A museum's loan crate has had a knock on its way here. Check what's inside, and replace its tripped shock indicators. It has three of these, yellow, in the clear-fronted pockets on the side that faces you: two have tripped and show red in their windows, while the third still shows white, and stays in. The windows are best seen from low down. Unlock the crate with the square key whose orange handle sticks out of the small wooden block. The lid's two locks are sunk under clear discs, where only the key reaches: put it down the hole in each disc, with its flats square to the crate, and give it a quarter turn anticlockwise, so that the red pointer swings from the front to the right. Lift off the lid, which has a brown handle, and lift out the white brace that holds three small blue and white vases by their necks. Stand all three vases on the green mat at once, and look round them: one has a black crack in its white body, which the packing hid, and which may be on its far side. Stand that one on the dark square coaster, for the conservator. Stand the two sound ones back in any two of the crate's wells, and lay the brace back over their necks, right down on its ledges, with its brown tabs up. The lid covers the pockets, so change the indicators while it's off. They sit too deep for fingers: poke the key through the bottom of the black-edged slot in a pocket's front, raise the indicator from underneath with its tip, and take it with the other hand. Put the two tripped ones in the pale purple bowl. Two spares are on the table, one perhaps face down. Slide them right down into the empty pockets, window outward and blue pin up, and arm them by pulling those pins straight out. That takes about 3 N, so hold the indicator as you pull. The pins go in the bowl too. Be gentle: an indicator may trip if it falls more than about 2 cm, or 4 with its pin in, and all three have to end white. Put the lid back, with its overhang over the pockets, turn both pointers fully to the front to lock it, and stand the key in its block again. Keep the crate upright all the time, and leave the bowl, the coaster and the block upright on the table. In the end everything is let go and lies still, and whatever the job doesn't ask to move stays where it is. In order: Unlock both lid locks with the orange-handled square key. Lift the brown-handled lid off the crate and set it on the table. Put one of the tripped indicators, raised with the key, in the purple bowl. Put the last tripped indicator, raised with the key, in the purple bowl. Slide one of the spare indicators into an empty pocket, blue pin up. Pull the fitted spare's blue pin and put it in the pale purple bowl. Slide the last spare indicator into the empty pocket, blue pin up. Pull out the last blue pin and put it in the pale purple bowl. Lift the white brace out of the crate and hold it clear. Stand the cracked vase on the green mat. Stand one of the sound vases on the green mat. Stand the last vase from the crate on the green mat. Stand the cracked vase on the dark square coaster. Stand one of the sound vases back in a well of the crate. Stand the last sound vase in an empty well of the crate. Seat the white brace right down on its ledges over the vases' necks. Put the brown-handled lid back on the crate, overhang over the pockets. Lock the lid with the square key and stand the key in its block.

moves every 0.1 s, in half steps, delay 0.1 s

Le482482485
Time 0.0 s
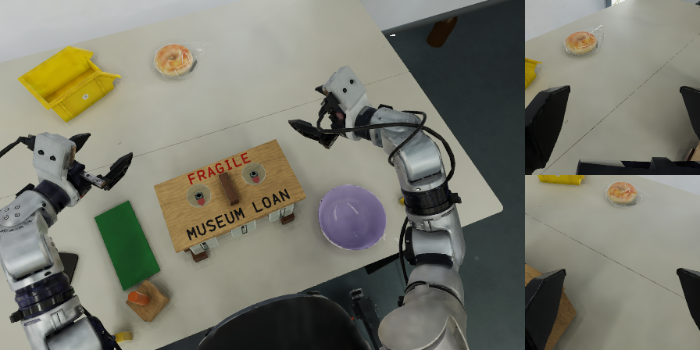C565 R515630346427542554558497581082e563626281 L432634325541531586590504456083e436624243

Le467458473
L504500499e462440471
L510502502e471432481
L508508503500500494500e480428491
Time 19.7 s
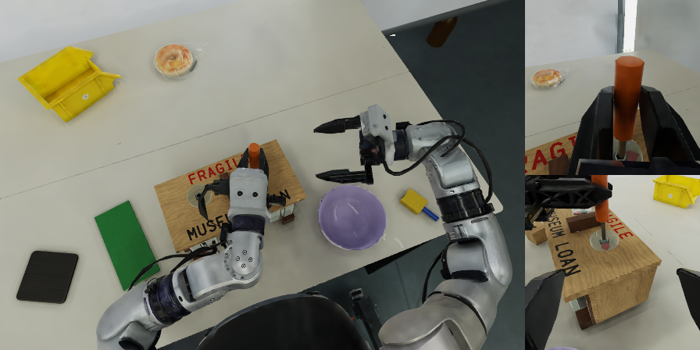C565 R518630321404527499500502600082e575622273 L495625320508503600600502492016e451632253

L496466499
L496482499
L498490499
L497492501
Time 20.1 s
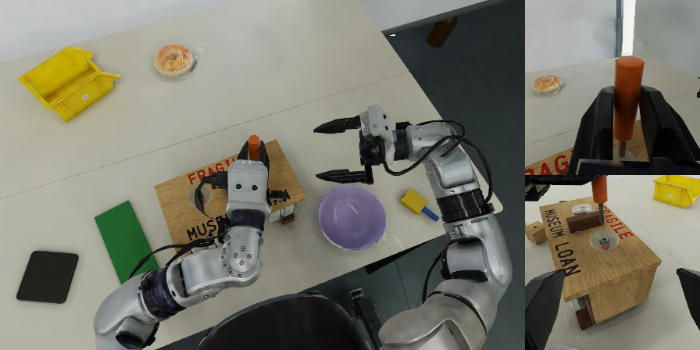C565 R518630321404527499500502600082e575622273 L495620320508504600600502491016e451629255

L497492501
L497492501
L497494501
L498494499
L500496500
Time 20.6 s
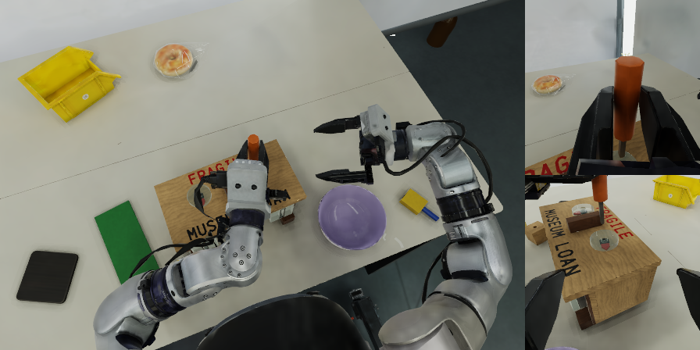C565 R518630321404527499500502600082e575622273 L494620320508503600600502492016e451629255

hold
hold
hold
L496500505500502500490
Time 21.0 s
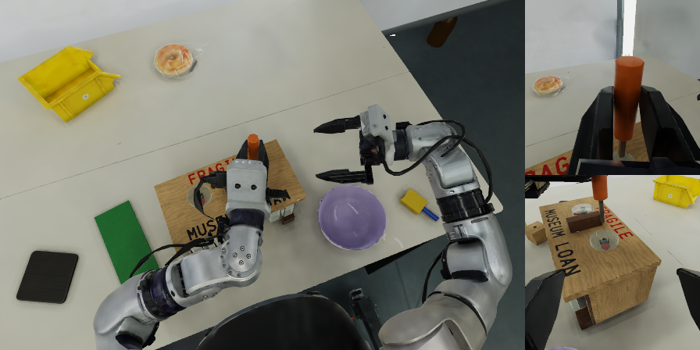C565 R518630321404527499500502600082e575622273 L494619320508503600600502492016e450629255

L495502509502506501490
L489506524506514500490
L483510534509520499490
L475514546511528500490
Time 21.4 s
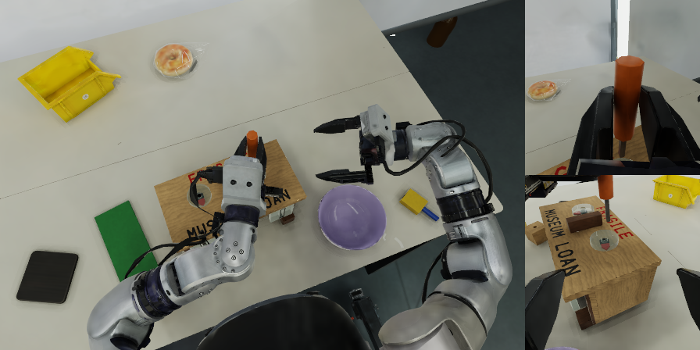C565 R518630321404527499500502600082e575622273 L493620322514501599599503486016e448629254

L473512552513534500490
L467508543511538500490
L467506531509542499490
L465502502504546499490
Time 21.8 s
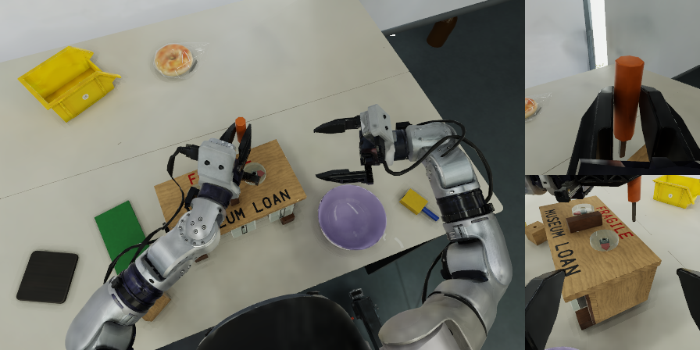C565 R518630321404527499500502600082e575622273 L489622331539495592592505461016e442627249

L465498481500550500490
L464492459496556501490
L466488447492560497490
L466486443492560497490
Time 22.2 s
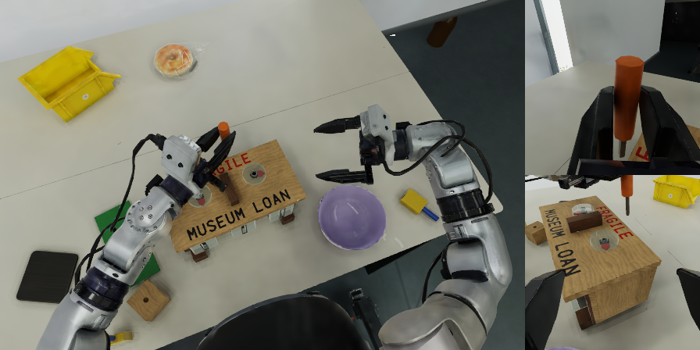C565 R518630321404527499500502600082e575622273 L484623326564498577577506436016e437623245

L466482443492558497490
L462482441492558499490
L459484442492556499490
L461492449492548499490
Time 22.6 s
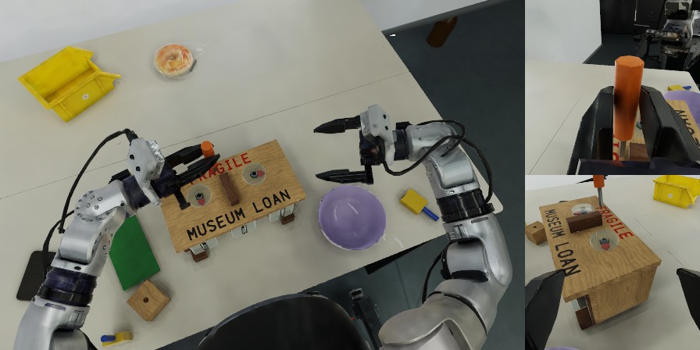C565 R518630321404527499500502600082e575622273 L479621314590502543543503410016e434618244

L463498456492540499490
L475508470494528498490
L482512480496518499490
L490510492499508497490
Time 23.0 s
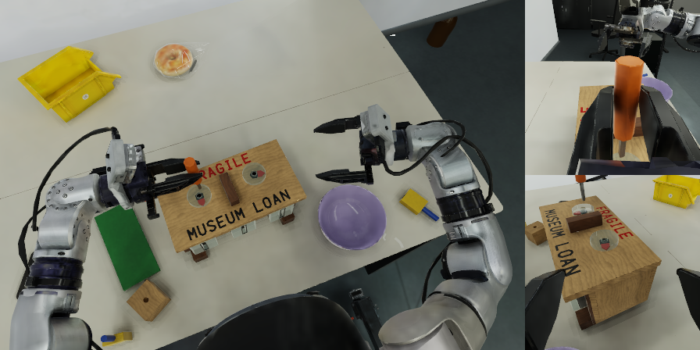C565 R518630321404527499500502600082e575622273 L475622307597503525525499403016e434616246

L492506497
L496500501
L496498501
L496498501
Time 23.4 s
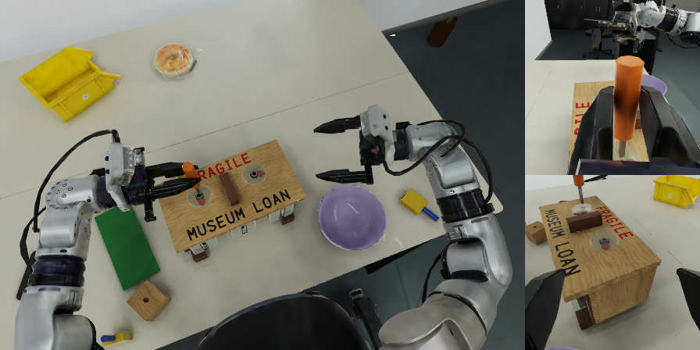C565 R518630321404527499500502600082e575622273 L475623307597503522522499402016e435617247

L496498501
hold
hold
hold
hold
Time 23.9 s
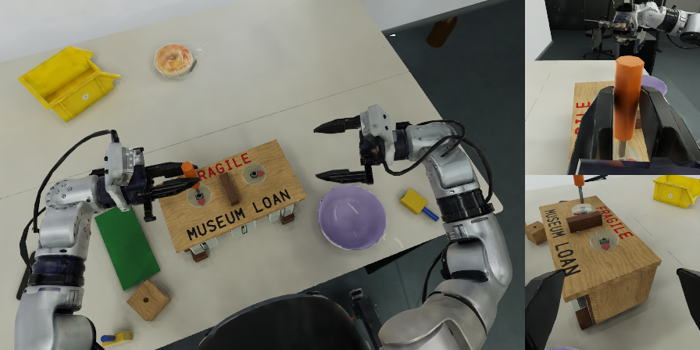C565 R518630321404527499500502600082e575622273 L475623307597503522522499403016e435617247

hold
hold
L500502500
L499502497
L499506497501500503490
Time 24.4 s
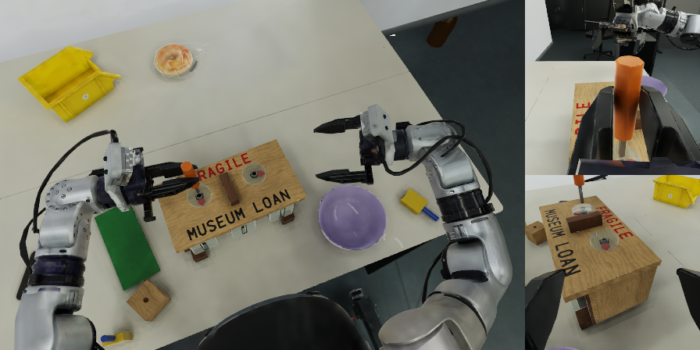C565 R518630321404527499500502600082e575622273 L474623307597502523523498403016e435617247

L501506496
L503510499
L503516499
L502516501
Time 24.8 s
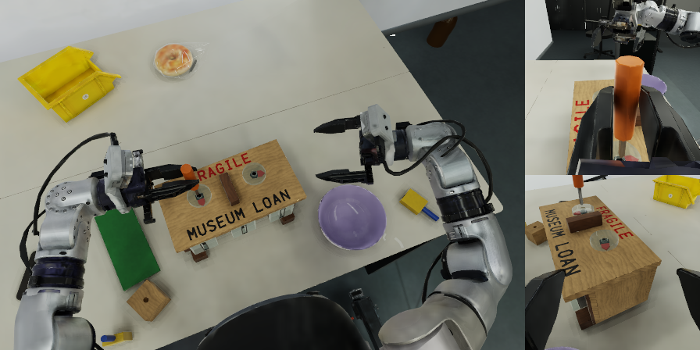C565 R518630321404527499500502600082e575622273 L474624306597503523523499403016e435617246

L503516499
L503514499
L503514499
L504516501
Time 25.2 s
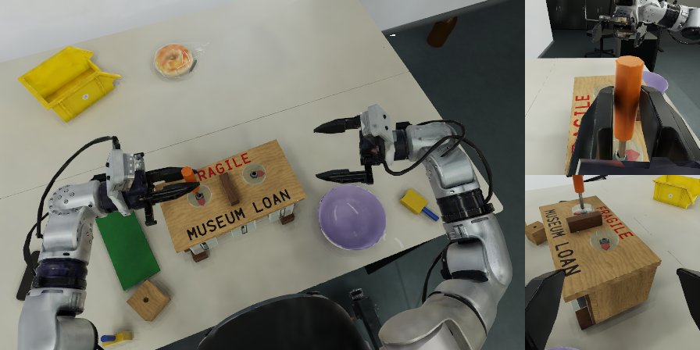C565 R518630321404527499500502600082e575622273 L474626306597503523523500403016e435618246

L502518501
L503516499
L503514499
L502512501
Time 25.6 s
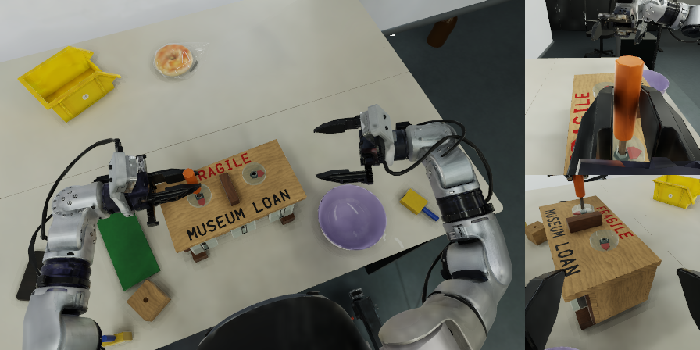C565 R518630321404527499500502600082e575622273 L474628306597502523523500403016e436619247

L500512500
L500508500
L500506500
L500506500
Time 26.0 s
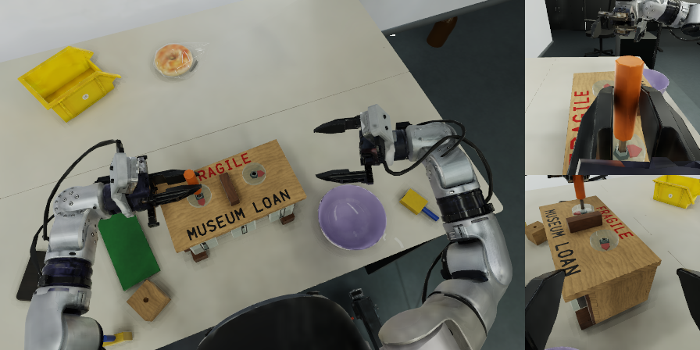C565 R518630321404527499500502600082e575622273 L474629306597502522522500403016e436620247

L500506500
L500504500
L500504500
hold
hold
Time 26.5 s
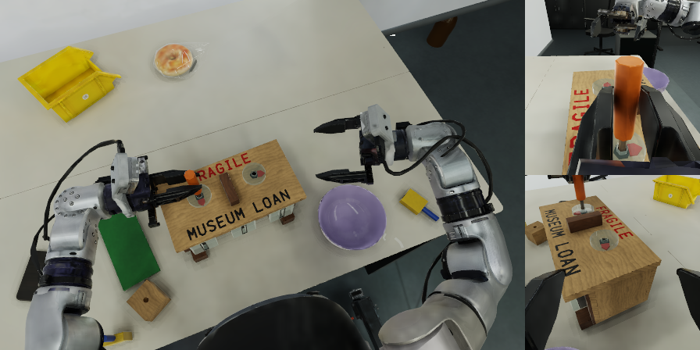C565 R518630321404527499500502600082e575622273 L474629306597503522522500403016e436620247

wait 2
L500498500500496500490
L500498500501492498490
L500496500501482498490
L499496502501472498490
L501494503500462500490
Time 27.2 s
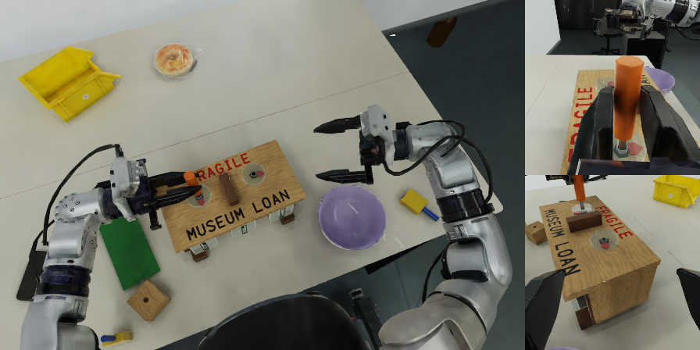C565 R518630321404527499500502600082e575622273 L474630306595503530530500405016e434620243

L501494503500456500490
L501494503500452500490
L501494504501452498490
L501494504501452498490
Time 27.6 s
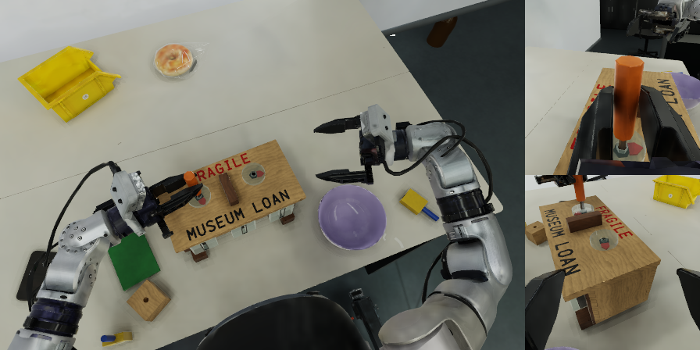C565 R518630321404527499500502600082e575622273 L473630307584503555555500416016e430620233

L501496504500452500490
L499496504500452500490
L499496502500452500490
L499496502502452501490
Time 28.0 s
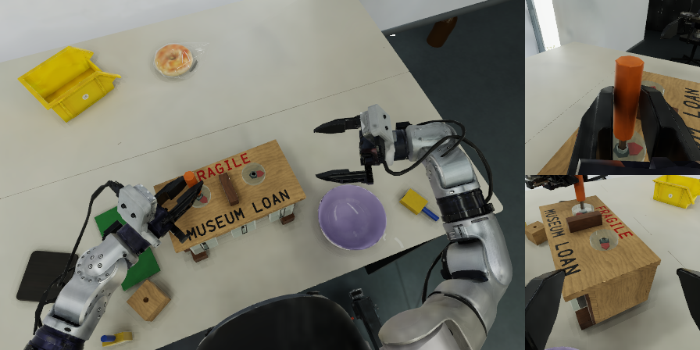C565 R518630321404527499500502600082e575622273 L472630308563503577577500436016e429620225

L499496502502452501490
L497496501502452501490
L498496499500452500490
L498496499502452501490
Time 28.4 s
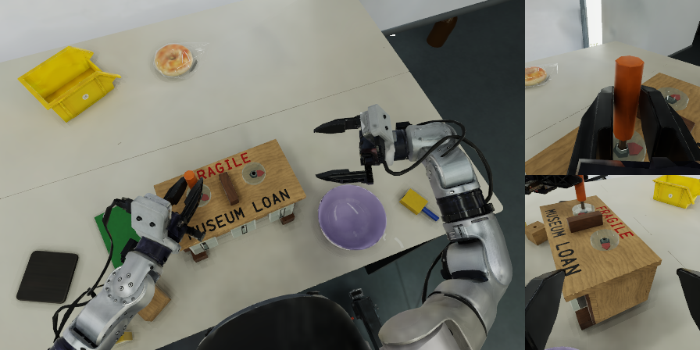C565 R518630321404527499500502600082e575622273 L471630309534504594594500466016e430623225

L498496499502452501490
L497496497501452503490e522530540
L497498497501452503490e525530548
L498498495501458503490
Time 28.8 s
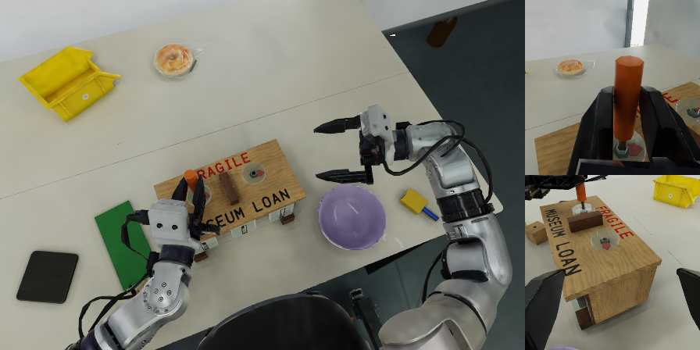C565 R518630321404527499500502600082e575622273 L470630309504504600600500496016e434628230

L498498495501462503490
L499496496501474503490
L501496496502482501490
L501496498502492501490
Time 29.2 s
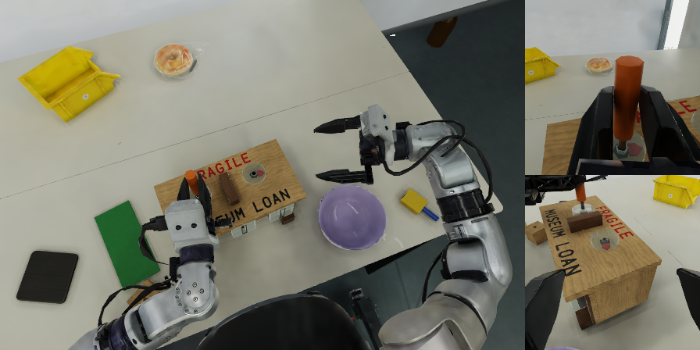C565 R518630321404527499500502600082e575622273 L469630309487504599599501513016e438632236

L501496498
L503496497502504501490
L503496497502508501490
L503494497502516501490
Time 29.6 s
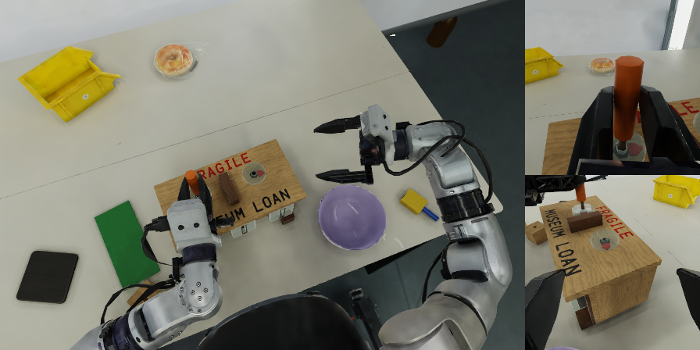C565 R518630321404527499500502600082e575622273 L469630309486504599599502514016e438632237

L503492497503524499490
L503480499501518496490
L503470499501510496490
L503452499
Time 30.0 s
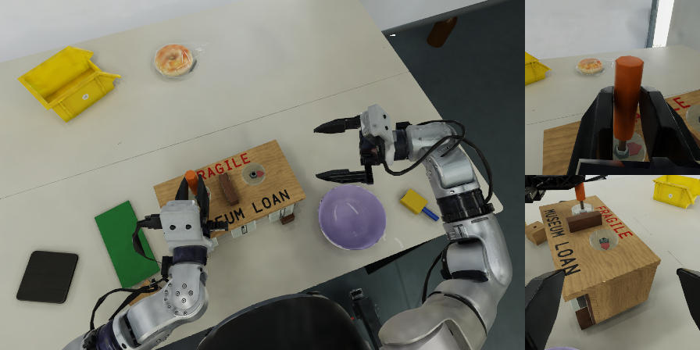C565 R518630321404527499500502600082e575622273 L470629309496505600600502504016e435629234

L503446499
L501454498
L501468498
L499482497
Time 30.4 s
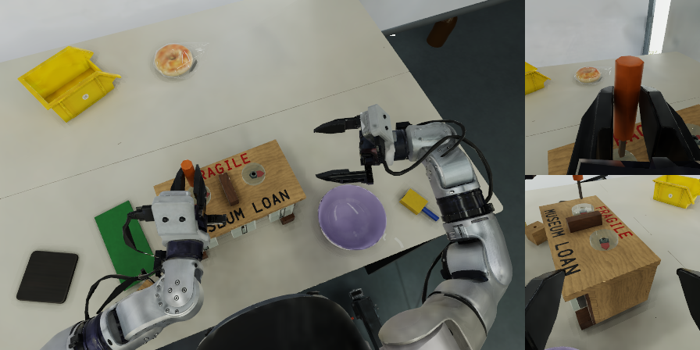C565 R518630321404527499500502600082e575622273 L470621309498504600600502502016e433625237

L501490498
L498494499
L500494500
L500494500
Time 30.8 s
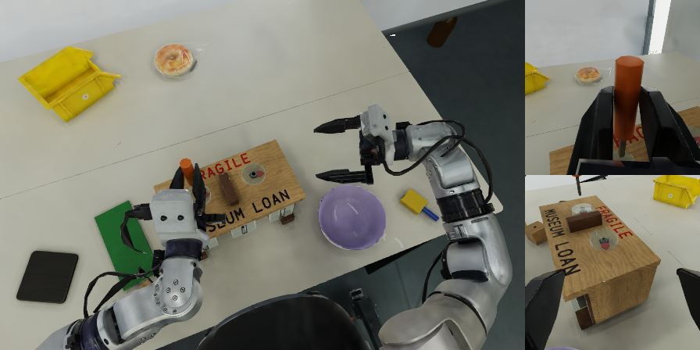C565 R518630321404527499500502600082e575622273 L470620309498505600600501502016e433624237

L500494500
L500494500
L501496498
hold
hold
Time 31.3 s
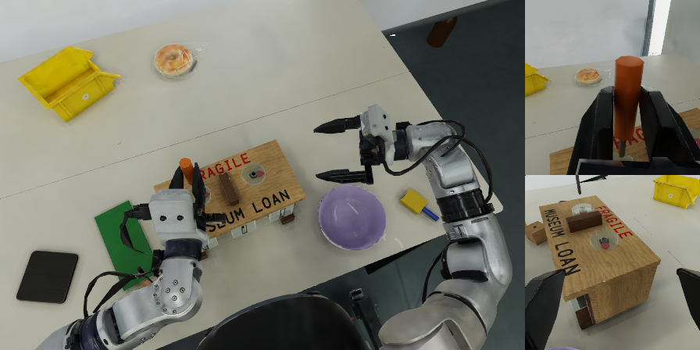C565 R518630321404527499500502600082e575622273 L470619309498504600600501502016e433624237

hold
hold
L502500501505502504490
L504502501508504507490
L512504502520510516490
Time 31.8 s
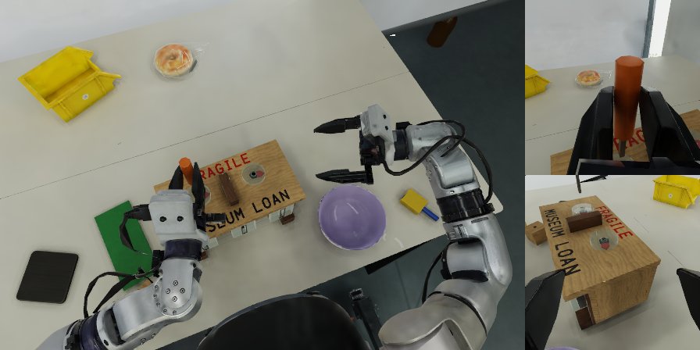C565 R518630321404527499500502600082e575622273 L470618309498502600600502502016e433624237

L518506502528516523490
L537504492538522535490
L555502484544528544490
L585502461545532553490
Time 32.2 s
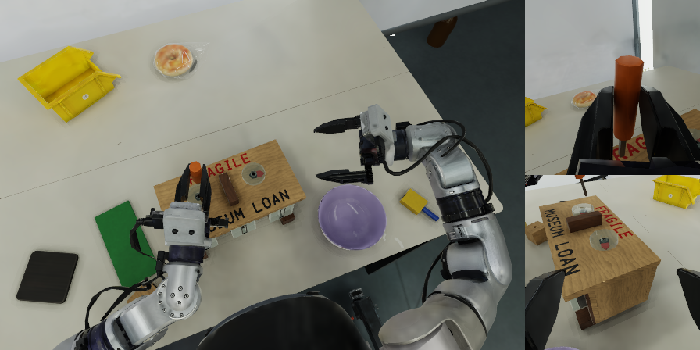C565 R518630321404527499500502600082e575622273 L474619309509485599598518494016e434627234

Re506488500 L606506443543536558490
R489502496501496496500e502486505 L623510426541538562490
R476502491500492494500 L630510418540538566490
R445506482503480486500 L629516415537538567490
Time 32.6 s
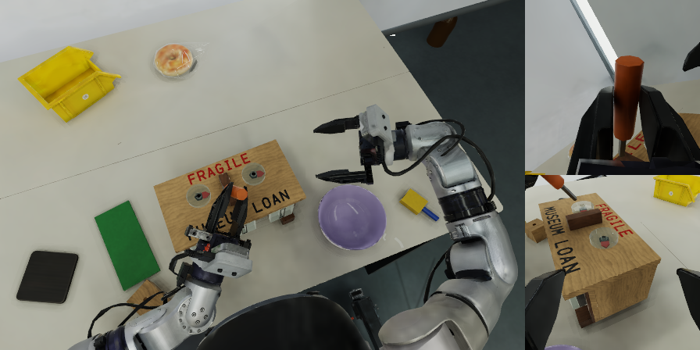C565 R517630321404528499499501600082e575620274 L491619301537469587582555484016e435629234

R422510474504472478500 L624522418535536566490
R398520465506462466500 L599552432528536568490
R384530457506458460500 L580576444523536570490
R391534460506460460500 L550614463514534573490
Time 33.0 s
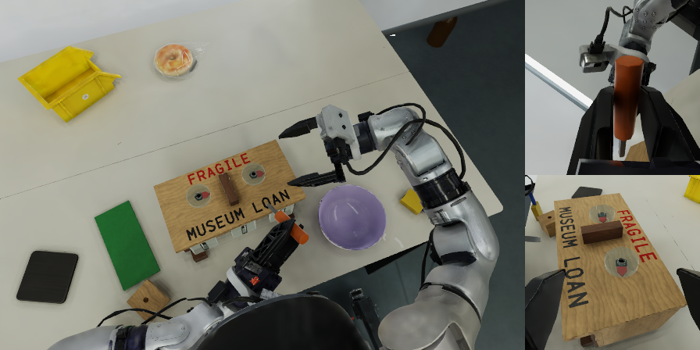C565 R498630315412542479476497597082e566618283 L513623288571476566543589485016e437627241

R407536464506464462500 L532638478509534574490
R438530477503476469500 L518646485505534572490
R462522488502486477500 L512648490504532572490
R484514496500494487500 L507622494502526558490
